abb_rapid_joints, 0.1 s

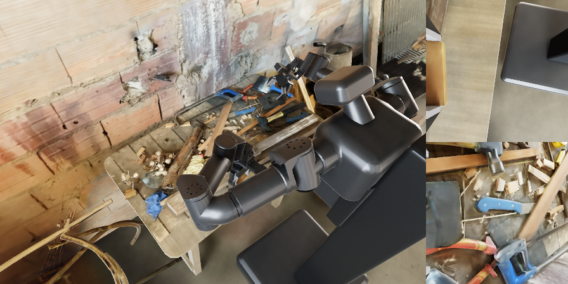R joints -35 -38 32 -76 0 21 70, 540 -223 66, 18 62 -76, 97 -24 3, 107. L joints -58 81 -86 -137 -26 -20 -74, 219 246 94, -8 -2 -100, -20 98 0, 74. Camera -222 693 1175, 49 -35 -80, -57 -82 0
T_ROB_R: MoveAbsJ [-34.8,-38.2,32.4,-75.6,-0.3,21.2,70.2], vmax, fine, tool0;
T_ROB_R: g_MoveTo 106.6;
T_ROB_L: MoveAbsJ [-58.1,81.1,-85.9,-136.7,-26.3,-20.3,-74.3], vmax, fine, tool0;
T_ROB_L: g_MoveTo 73.6;

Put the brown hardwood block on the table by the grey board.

T_ROB_L: MoveAbsJ [-57.1,80.7,-87.0,-136.3,-28.4,-19.8,-73.0], vmax, fine, tool0;
T_ROB_L: g_MoveTo 63.6;
